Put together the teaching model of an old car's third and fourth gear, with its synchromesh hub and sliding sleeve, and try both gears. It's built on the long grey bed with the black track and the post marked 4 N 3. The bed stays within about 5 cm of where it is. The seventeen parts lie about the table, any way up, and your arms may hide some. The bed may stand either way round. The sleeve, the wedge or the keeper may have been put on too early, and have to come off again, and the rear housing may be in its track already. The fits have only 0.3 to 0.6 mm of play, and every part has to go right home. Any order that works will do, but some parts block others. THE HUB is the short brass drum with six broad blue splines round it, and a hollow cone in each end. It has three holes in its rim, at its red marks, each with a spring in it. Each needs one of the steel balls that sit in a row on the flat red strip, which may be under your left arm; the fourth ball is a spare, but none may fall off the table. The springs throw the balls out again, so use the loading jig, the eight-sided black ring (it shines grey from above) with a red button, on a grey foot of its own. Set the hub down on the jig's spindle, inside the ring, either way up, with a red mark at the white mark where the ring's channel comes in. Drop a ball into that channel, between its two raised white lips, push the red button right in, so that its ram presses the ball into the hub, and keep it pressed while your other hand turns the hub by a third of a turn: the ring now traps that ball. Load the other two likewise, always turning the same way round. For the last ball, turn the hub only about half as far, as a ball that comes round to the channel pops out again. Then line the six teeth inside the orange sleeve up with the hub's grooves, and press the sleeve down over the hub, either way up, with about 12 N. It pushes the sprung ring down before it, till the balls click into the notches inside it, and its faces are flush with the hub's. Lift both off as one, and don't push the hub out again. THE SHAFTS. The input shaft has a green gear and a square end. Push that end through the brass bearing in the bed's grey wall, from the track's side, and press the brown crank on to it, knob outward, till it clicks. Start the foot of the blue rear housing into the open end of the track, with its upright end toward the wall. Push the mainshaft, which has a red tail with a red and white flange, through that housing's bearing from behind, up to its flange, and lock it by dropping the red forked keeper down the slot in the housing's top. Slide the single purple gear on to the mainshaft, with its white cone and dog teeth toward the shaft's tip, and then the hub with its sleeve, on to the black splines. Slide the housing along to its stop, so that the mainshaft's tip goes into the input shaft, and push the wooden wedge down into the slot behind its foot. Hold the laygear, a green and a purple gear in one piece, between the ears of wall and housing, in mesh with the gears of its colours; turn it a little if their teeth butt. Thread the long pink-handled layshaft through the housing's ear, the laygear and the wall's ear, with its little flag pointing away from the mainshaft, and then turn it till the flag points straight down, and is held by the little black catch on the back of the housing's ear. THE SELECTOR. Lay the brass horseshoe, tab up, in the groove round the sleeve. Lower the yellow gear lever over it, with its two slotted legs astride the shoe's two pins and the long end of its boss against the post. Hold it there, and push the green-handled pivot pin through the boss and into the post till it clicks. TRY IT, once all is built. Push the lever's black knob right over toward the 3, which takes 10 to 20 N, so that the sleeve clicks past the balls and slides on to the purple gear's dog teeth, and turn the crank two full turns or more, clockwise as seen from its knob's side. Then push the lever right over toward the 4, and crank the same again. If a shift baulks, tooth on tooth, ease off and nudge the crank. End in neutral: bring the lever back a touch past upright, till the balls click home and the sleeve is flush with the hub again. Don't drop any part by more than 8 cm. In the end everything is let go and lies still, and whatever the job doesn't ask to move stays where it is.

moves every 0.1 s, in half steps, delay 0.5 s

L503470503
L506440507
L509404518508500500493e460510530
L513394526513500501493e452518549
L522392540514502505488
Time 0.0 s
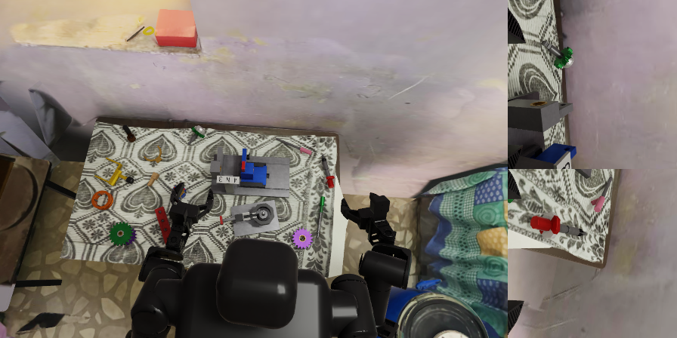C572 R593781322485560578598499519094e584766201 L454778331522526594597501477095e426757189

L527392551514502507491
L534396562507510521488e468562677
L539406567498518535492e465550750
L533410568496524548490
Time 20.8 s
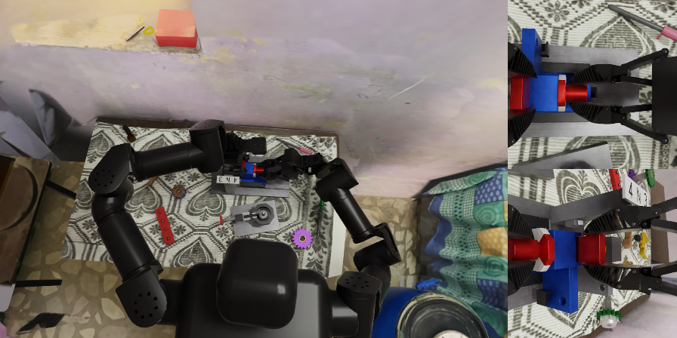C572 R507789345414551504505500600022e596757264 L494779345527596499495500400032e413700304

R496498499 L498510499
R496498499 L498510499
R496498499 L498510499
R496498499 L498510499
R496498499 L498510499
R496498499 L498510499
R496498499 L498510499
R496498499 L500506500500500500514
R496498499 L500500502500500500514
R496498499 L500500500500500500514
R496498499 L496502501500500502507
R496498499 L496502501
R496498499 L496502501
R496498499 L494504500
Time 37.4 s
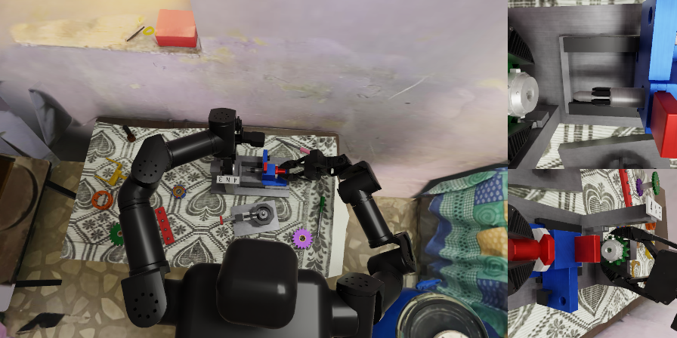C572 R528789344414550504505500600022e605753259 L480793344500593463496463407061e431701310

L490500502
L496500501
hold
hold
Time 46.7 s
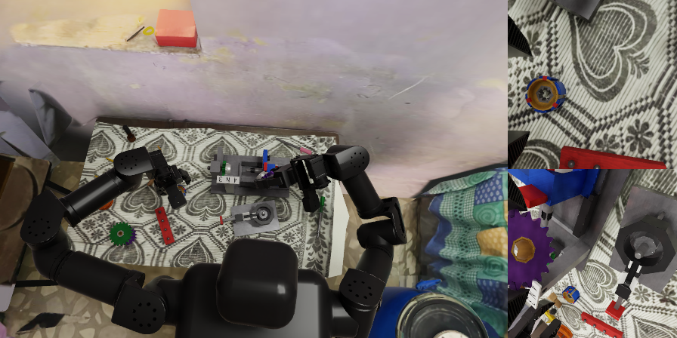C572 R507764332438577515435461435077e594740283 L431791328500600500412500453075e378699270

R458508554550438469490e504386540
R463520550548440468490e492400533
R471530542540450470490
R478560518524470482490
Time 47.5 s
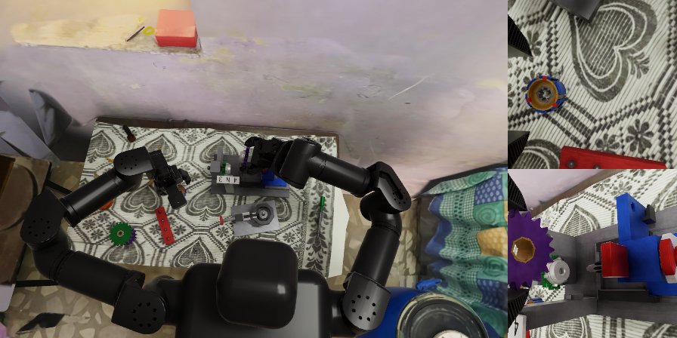C572 R491767352449583523490521403077e589715298 L431791328500600500412500453075e378699270

R500560475
R501532487
R500512494
hold
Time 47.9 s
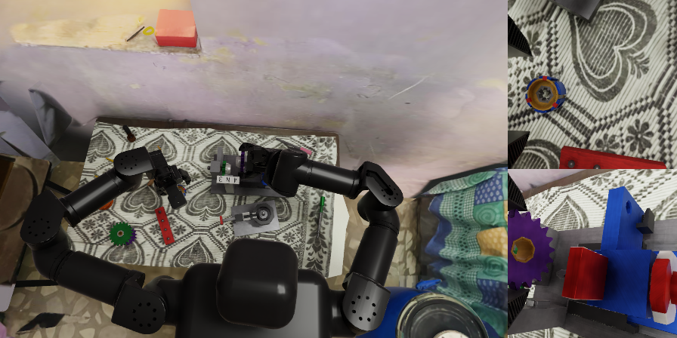C572 R489783350451584524496526403077e587718298 L431791328500600500412500453075e378699270

R499498504
R499498504
hold
R507498504
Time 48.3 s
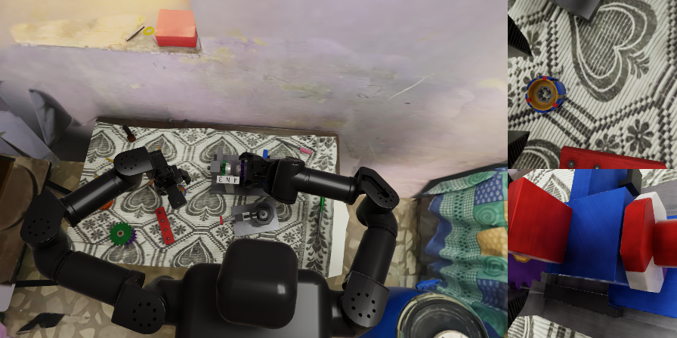C572 R489791346451584523497525403077e588722296 L431791328500600500412500453075e378699270

R514498505500502500490
R521500503
R520498499
R522498499
R524498498
R527500500
R528500497
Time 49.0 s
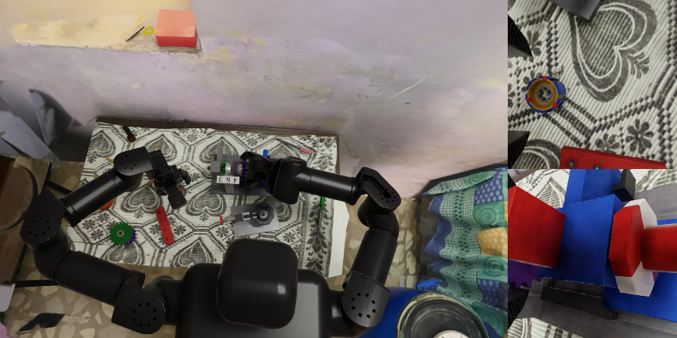C572 R492791347451584524496525403077e590722295 L431791328500600500412500453075e378699270

R518500500
R516500500
R516498500
R520500499
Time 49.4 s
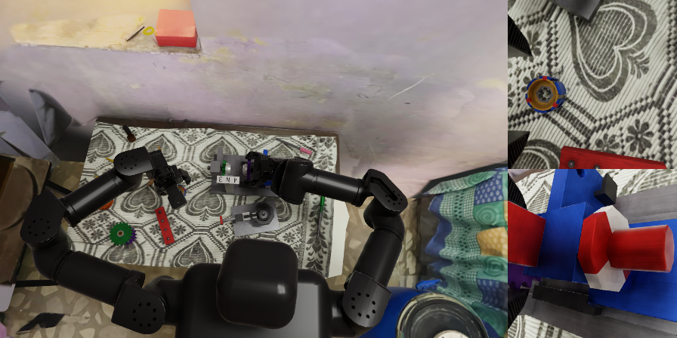C572 R496791347451584524496525403077e593722294 L431791328500600500412500453075e378699270

R513500501
R511500501
R513500501
R515500501
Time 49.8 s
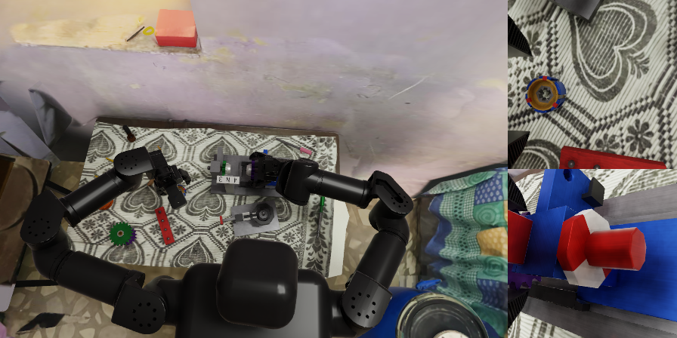C572 R500791346451584524496525403077e597721292 L431791328500600500412500453075e378699270

R515500501
R513500501
R509500502
R504500501
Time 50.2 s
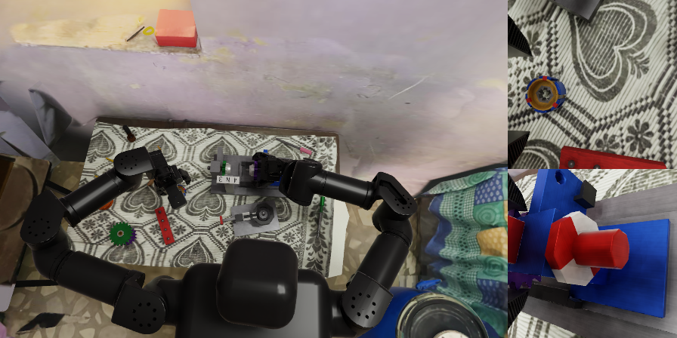C572 R502791346450584524496525403077e599720291 L431791328500600500412500453075e378699270

hold
hold
hold
hold
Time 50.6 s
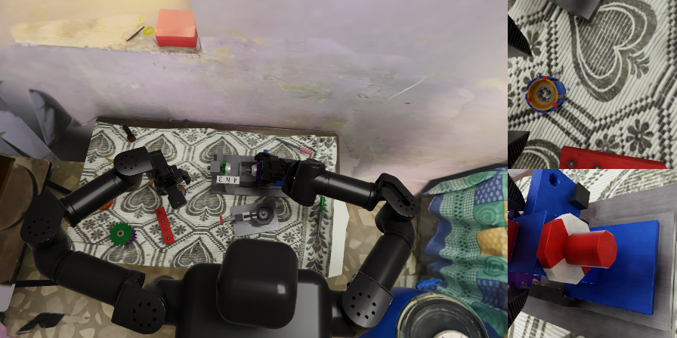C572 R504791346450584524496525403077e600720290 L431791328500600500412500453075e378699270

R502500501500500498519 L498526500498488500500
R502500501500500500519 L496548499498480499500
R500500502500500500517 L495546495498484499500
R505490495500500500509 L495540495498490500500
R511482493 L498534499
R511478493 L497532497498496500500
R507484494 L498524499
